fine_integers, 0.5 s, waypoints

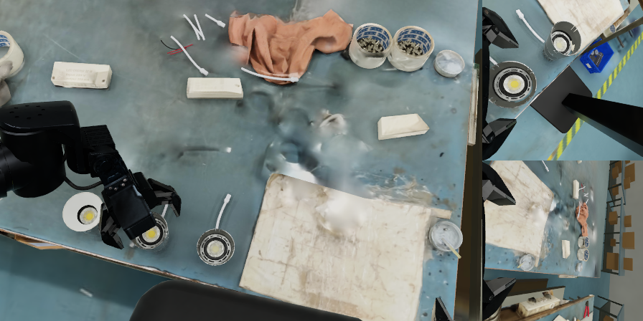R 257 -328 189, 79 23 -57, 28 -96 0, 107. L 260 195 69, -35 -35 -87, -70 72 -1, 107. Camera 129 14 847, 37 6 -93, 22 -98 2
25724,-32775,18895,-26490,-3746,-13828,10660,26006,19467,6877,9948,-24580,2698,10660

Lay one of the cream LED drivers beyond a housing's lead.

25724,-32774,18895,-26490,-3746,-13828,10660,28896,19290,11082,10910,-24240,3206,10654
